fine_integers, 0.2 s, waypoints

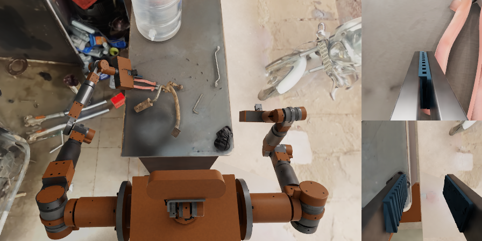R 380 -323 209, 34 -1 -94, -5 -100 0, 37. L 698 216 26, 25 -61 -75, -97 -13 -21, 0. Camera -9 14 1246, 34 -2 -94, -2 -100 1
38045,-32323,20926,30873,-698,5364,3734,69843,21568,2642,19587,-18478,9246,0

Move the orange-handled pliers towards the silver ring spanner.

38030,-32318,20936,30773,-649,5428,3598,67041,22843,2315,19574,-18449,9197,0
